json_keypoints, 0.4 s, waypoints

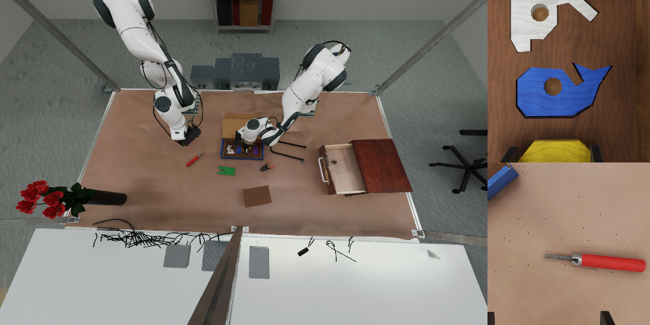R 434 -320 222, 0 0 -100, 76 -65 0, 81. L 408 23 31, -1 -16 -99, -100 4 0, 56. Camera 854 35 1063, -31 -2 -95, -2 100 -1
{"right": {"points": [434.1, -320.0, 341.6, 395.6, -286.8, 221.8, 472.0, -352.4, 221.4]}, "left": {"points": [408.5, 42.6, 149.3, 369.5, 25.0, 30.9, 445.7, 21.9, 30.7]}}

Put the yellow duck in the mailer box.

{"right": {"points": [434.2, -319.4, 341.4, 396.2, -286.5, 221.5, 471.9, -352.1, 221.3]}, "left": {"points": [406.6, 52.6, 148.1, 387.1, 28.1, 30.8, 423.9, 26.7, 30.8]}}
